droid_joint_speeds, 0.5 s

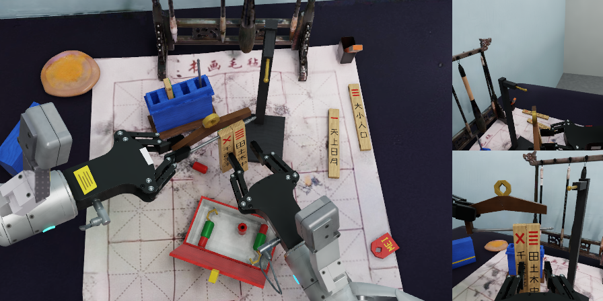R joints 43 38 -96 -107 38 -20 -55, 444 7 165, 89 45 3, 45 -90 2, 27. L joints -99 71 125 -114 -76 -13 -18, 427 92 244, 43 -87 -23, -90 -45 -1, 8. Camera 164 52 808, 41 -3 -91, -6 -100 0

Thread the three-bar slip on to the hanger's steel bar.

[-0.06, 0.22, -0.06, -0.27, 0.01, 0.06, -0.10, 0.63, 0.00, 0.00, 0.00, 0.00, 0.00, 0.00, 0.00, 1.00]
